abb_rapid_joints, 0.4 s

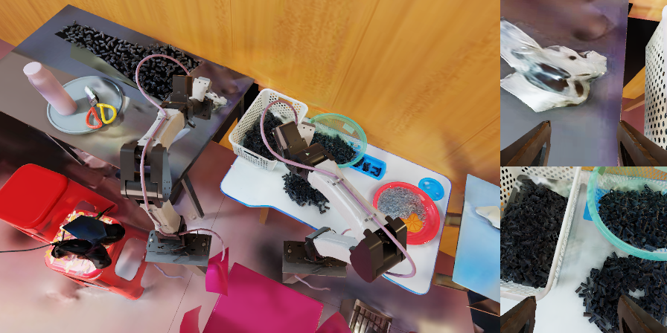R joints 33 68 59 -50 27 40, 282 -134 122, 63 -12 -77, -23 -97 -4, 56. L joints -1 96 71 -20 13 8, 463 185 95, 69 -23 -69, -27 -96 5, 46. Camera -181 -6 891, 46 2 -89, 7 -100 2
T_ROB_R: MoveAbsJ [33.5,68.0,59.0,-50.1,26.8,40.3], vmax, fine, tool0;
T_ROB_R: g_MoveTo 56.2;
T_ROB_L: MoveAbsJ [-0.8,96.0,70.9,-19.7,12.7,8.3], vmax, fine, tool0;
T_ROB_L: g_MoveTo 46.1;

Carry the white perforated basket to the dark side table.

T_ROB_R: MoveAbsJ [43.0,75.6,56.7,-43.6,39.4,56.6], vmax, fine, tool0;
T_ROB_R: g_MoveTo 46.0;
T_ROB_L: MoveAbsJ [-10.2,95.6,69.5,-16.5,12.5,4.0], vmax, fine, tool0;
T_ROB_L: g_MoveTo 45.9;
